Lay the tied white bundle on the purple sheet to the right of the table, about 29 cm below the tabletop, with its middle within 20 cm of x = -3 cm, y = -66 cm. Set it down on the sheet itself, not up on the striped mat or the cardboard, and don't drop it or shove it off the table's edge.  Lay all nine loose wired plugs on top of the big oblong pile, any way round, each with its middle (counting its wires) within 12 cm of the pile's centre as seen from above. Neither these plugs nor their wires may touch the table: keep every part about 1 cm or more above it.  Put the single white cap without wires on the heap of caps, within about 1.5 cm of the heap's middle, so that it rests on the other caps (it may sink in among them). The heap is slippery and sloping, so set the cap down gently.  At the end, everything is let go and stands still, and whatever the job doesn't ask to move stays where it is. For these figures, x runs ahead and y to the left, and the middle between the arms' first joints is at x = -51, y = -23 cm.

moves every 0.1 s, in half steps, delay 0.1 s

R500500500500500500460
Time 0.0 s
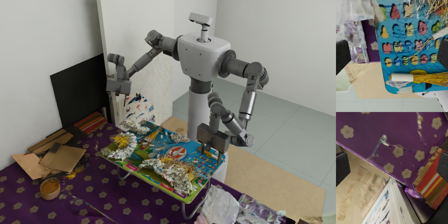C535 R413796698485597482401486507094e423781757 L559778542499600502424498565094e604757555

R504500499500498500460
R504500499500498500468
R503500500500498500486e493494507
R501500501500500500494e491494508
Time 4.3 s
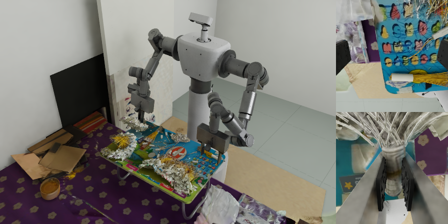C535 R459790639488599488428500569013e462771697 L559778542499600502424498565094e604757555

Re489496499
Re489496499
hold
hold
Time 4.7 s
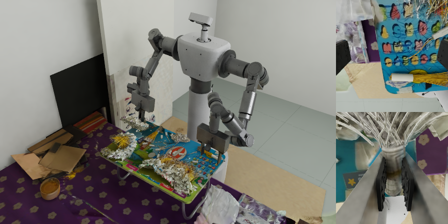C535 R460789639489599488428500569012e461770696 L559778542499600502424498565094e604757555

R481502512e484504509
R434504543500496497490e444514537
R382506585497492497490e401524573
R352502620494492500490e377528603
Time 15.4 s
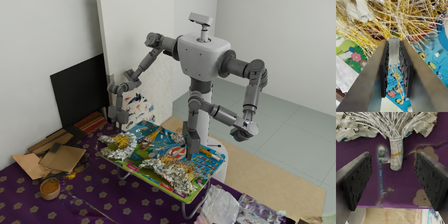C535 R409850690487597482421500561045e440793776 L528777537494600494474504596010e601731543

L447514405501408510491e433524536
L466526423505416506491e439522536
L484526455504446502491e459514526
L494512487503480500491e481506512
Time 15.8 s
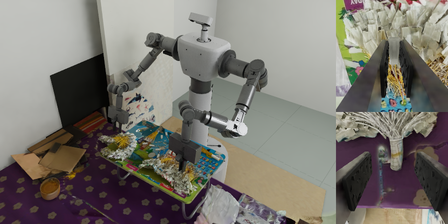C535 R409850690487597482421500561045e440793776 L520780519494599491424501564010e590735548

hold
hold
hold
hold
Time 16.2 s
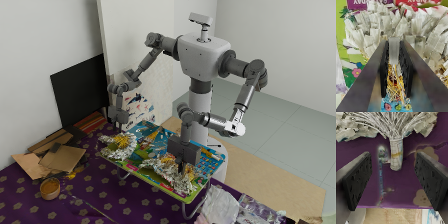C535 R409850690487597482421500561045e440793776 L520781519494599492420500560010e589736550

L500500500500500500521
L500500500500500500521
L500500500500500500510
hold
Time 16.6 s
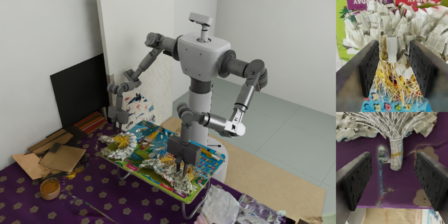C535 R409850690487597482421500561045e440793776 L520781519494599492420500560031e589736550

hold
hold
L491464532501516499500e490482498
L485400594503548494500e470450497
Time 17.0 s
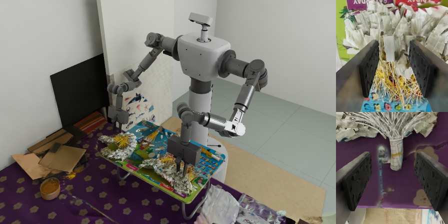C535 R409850690487597482421500561045e440793776 L520780520494600493421500562031e588735550

L490386603502554493500e468442497
L499440552499528496500e483468499
L501486510
hold
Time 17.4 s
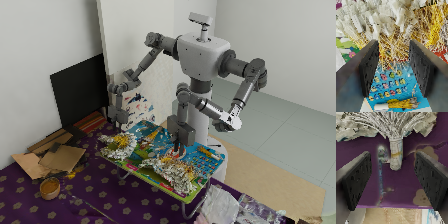C535 R409850690487597482421500561045e440793776 L517764535494600495441501581031e583727550

hold
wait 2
L500518518500510497500e500516506
L502562568500540494500e497558521
L509606624502570490500e499602538
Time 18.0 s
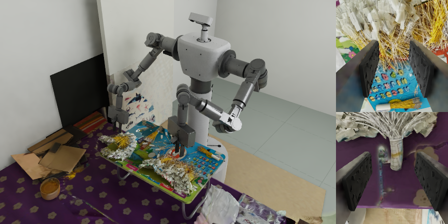C535 R409850690487597482421500561045e440793776 L518768538496600495447502585031e583731551

L519624658505582490500e503622554
L526608654507576493500e508614557
L524570607507550496500e508576541
L512528546504520499500e505532517
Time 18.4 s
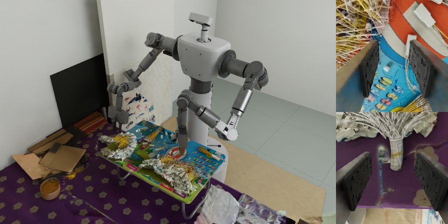C535 R409850690487597482421500561045e440793776 L522790567501600499498501600031e584751560

L502504509
hold
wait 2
L499514499e506506500
L496538498500504500500e513516502
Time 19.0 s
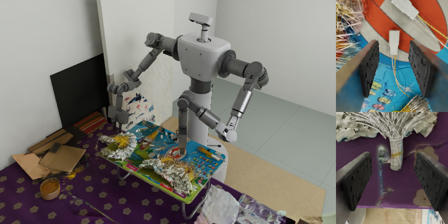C535 R409850690487597482421500561045e440793776 L523792570501600500504500600031e585755562

L497542500e514518504
L499522501e507510502
L500506500
hold
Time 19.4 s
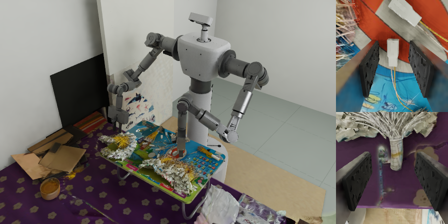C535 R409850690487597482421500561045e440793776 L522797571500600501506499600031e586757562

hold
hold
L499500499500502500470
L499500499500502500470
L500500500500500500488
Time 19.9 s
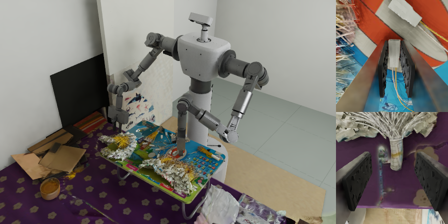C535 R409850690487597482421500561045e440793776 L522797571500600501507499600012e586757562

L500500500500500500490
L500500500500500500490
L500500500500500500490
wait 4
L494488484500492500490e498486491
L483454445496472501490e489450473
L474414405493450501490e483410454
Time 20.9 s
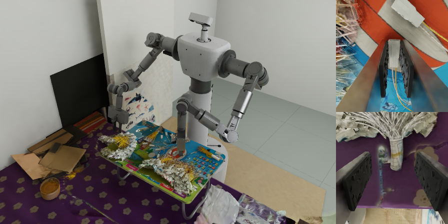C535 R409850690487597482421500561045e440793776 L521796568501600500501500600011e585754561

L470386389493440504490e481384449
L475386401495444507490e488390457
L485418435498462507490e494424473
L494464476500486503490e499468490
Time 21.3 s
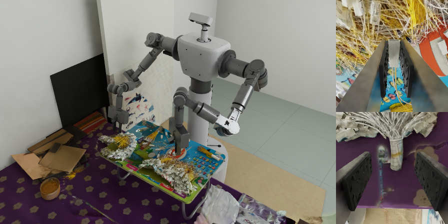C535 R409850690487597482421500561045e440793776 L516775548498600496463503593011e583735552

L499492496
hold
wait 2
L493510471500482503490e503500497
L484530404500442508490e513498491
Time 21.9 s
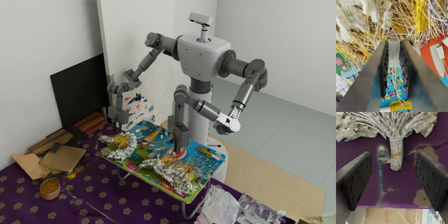C535 R409850690487597482421500561045e440793776 L515772545497600496457503590011e583731551

L491548352498416513490e521496487
L502540371495432510490e519496488
L504518442497472503490e509498495
L501504489
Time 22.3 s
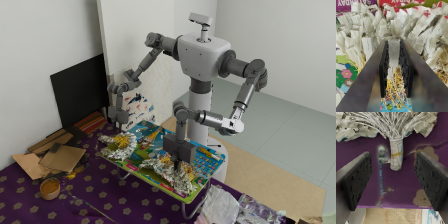C535 R409850690487597482421500561045e440793776 L515781521495600492421500561011e586731549

hold
hold
hold
L500500500500500500515
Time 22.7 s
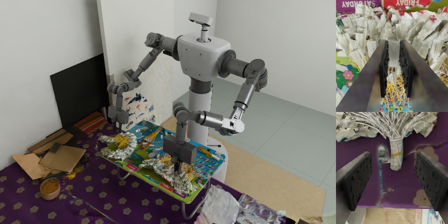C535 R409850690487597482421500561045e440793776 L515781520494600492420500560011e587731549

L500498500500500500515
L500498500500500500507
hold
hold
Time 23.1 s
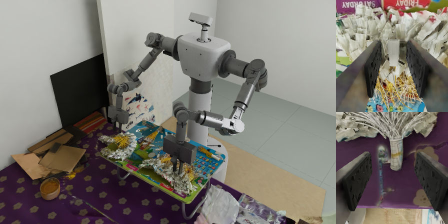C535 R409850690487597482421500561045e440793776 L515781520494600492420500560025e585730550

hold
L477468529501492501500e471488513
L442408579504480499500e416462541
L436394593503482497500e403452550
L463442552500492500500e450472529
L491486514
